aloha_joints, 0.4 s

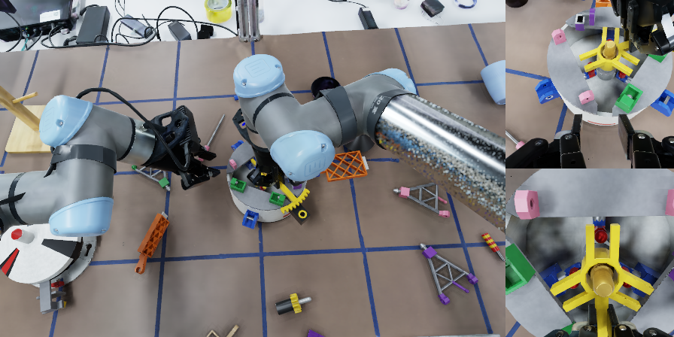R joints 113 -71 97 -108 -93 -14, 453 -48 121, -15 -11 -98, 60 -80 0, 12. L joints -90 -92 -123 -45 56 75, 477 95 175, 14 -56 -82, -97 -23 0, 37. Camera 171 -8 803, 42 2 -91, -4 -100 -4
[-1.567, -1.614, -2.139, -0.792, 0.970, 1.307, 0.42, 1.975, -1.234, 1.695, -1.876, -1.627, -0.237, 0.14]

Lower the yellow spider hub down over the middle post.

[-1.567, -1.614, -2.139, -0.792, 0.970, 1.307, 0.42, 1.972, -1.214, 1.709, -1.903, -1.624, -0.240, 0.00]
